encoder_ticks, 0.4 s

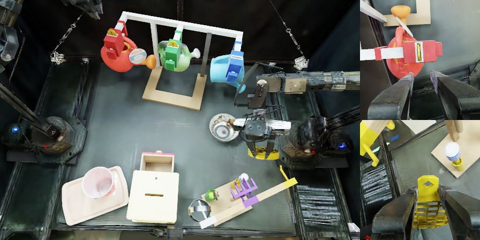R joints -10 -19 35 42 91 -80, -106 -254 204, -69 -12 -71, 26 88 -40, 24. L joints 64 1 -30 -21 110 65, 286 257 375, -7 -34 -94, -98 21 0, 21. Camera -317 -1 840, 45 -1 -89, 2 -100 2
1932,1829,2448,2523,3079,1134,24,2772,2059,1703,1808,3305,2793,21

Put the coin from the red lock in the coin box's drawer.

1936,1846,2392,2537,3166,947,18,2776,2059,1705,1810,3304,2794,20
